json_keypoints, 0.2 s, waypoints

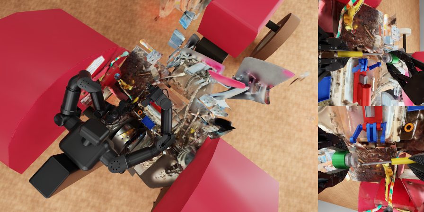R 551 0 288, 23 50 -84, -3 86 50, 48. L 363 18 257, 70 0 -72, -1 -100 0, 16. Camera 324 -289 1586, 12 10 -99, 66 -76 0
{"right": {"points": [523.4, -59.8, 388.9, 551.8, -29.7, 271.3, 549.7, 29.1, 305.5]}, "left": {"points": [279.5, 18.4, 342.7, 363.3, 0.2, 256.9, 363.5, 36.2, 256.9]}}

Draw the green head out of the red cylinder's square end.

{"right": {"points": [524.5, -51.1, 391.7, 553.8, -15.8, 277.4, 549.9, 32.6, 305.0]}, "left": {"points": [279.5, 18.3, 342.7, 363.3, 8.1, 256.9, 363.4, 28.1, 257.0]}}
